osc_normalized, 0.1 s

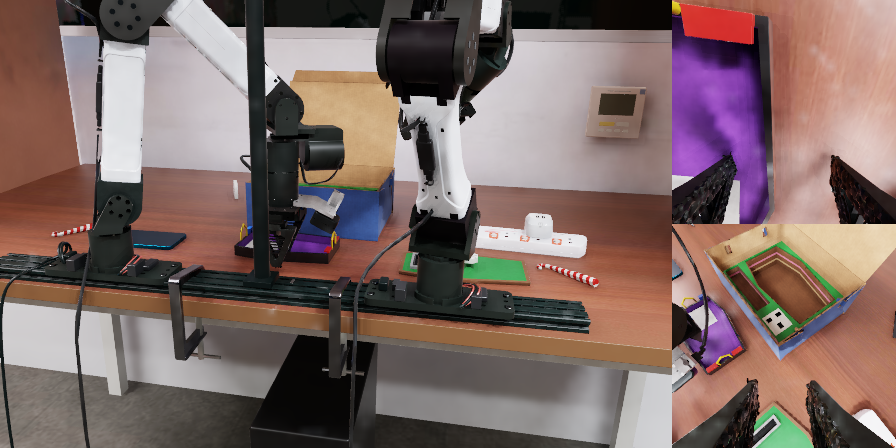R 231 -188 215, 47 57 -67, 77 -63 0, 29. L 129 19 18, -2 2 -100, -100 -7 2, 60. Camera -749 -257 367, 93 19 -31, 20 -98 1

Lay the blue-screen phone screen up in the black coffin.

[0.000, 0.000, 0.000, 0.000, 0.000, 0.000, 0.35, -0.002, 0.012, 0.082, 0.005, 0.003, 0.033, -1.00]
